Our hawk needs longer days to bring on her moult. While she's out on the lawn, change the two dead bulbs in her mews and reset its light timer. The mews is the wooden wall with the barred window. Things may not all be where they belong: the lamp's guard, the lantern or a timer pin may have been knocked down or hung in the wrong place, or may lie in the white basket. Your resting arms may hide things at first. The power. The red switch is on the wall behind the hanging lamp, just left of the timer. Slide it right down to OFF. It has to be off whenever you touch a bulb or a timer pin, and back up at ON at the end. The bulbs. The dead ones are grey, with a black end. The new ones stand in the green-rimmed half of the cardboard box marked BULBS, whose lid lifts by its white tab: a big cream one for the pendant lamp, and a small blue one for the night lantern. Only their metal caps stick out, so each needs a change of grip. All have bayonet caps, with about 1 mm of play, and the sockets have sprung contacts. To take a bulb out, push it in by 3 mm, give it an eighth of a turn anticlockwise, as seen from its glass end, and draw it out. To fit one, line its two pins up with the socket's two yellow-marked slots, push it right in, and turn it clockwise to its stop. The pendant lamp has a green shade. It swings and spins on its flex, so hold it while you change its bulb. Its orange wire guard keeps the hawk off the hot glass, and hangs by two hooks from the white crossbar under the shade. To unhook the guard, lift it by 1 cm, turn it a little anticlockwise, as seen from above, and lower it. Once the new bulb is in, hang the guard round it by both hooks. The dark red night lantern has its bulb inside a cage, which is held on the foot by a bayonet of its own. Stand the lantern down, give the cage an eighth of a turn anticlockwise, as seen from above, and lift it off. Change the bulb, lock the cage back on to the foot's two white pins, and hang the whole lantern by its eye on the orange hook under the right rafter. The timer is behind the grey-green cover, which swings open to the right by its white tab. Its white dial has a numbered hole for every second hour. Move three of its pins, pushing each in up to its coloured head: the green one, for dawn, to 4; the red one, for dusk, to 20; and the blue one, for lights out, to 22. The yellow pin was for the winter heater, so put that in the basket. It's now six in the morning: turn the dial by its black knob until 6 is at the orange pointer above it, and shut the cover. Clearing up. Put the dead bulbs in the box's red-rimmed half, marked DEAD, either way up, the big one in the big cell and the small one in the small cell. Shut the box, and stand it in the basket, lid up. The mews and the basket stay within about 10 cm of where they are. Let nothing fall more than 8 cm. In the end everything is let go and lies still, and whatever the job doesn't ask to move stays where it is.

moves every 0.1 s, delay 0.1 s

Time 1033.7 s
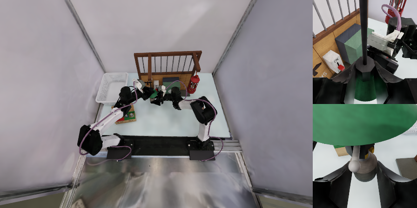C559 R483695376400502506506500600041 L489663378583500556556500417029

R499497498
R499495498
R499493498
R499494498
R499493498
R500493499501507501490
R500493500501514501490
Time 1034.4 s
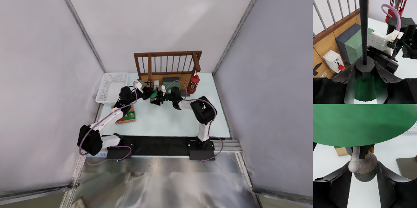C559 R483695376400502506506501600041 L489663378583500556556500417029

R501493501501521501490
R502493501502525501490
R503493502502526501490
R503492504503527502490
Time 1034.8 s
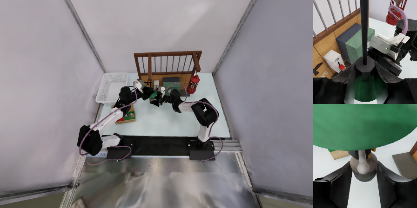C559 R483695376402503522522501598040 L488663378583501556556501417028

R505492506503528502490
R506492507503529502490
R507492508502531502490 L502500501
R509492509502531503490 L502500501
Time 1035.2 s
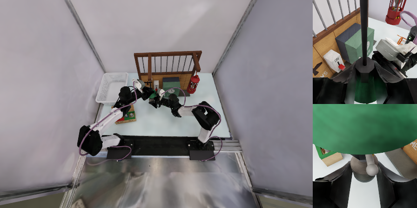C559 R482696376410504542543500591040 L488663378583501555555500417028

R511492509502532503490 L501500502
R513493509502532503490 L500500503
R514493508502532502490 L500500503
R515494508503532501490 L500500503
